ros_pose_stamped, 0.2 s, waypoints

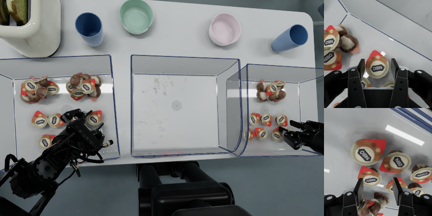R 272 -371 52, 37 17 -91, -41 91 1, 50. L 317 302 38, 44 -29 -85, -77 -61 -19, 50. Camera 302 195 709, 7 -16 -98, -3 -99 16
right_pose: {position: {x: 0.2715, y: -0.3711, z: 0.0523}, orientation: {x: -0.203, y: 0.957, z: 0.046, w: 0.202}}
right_gripper: {position: 0.0505}
left_pose: {position: {x: 0.3171, y: 0.3024, z: 0.0378}, orientation: {x: 0.856, y: -0.439, z: 0.272, w: 0.028}}
left_gripper: {position: 0.0504}

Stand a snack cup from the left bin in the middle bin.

right_pose: {position: {x: 0.2715, y: -0.3713, z: 0.0522}, orientation: {x: -0.203, y: 0.957, z: 0.047, w: 0.201}}
right_gripper: {position: 0.0503}
left_pose: {position: {x: 0.3207, y: 0.3050, z: 0.0249}, orientation: {x: 0.856, y: -0.438, z: 0.272, w: 0.025}}
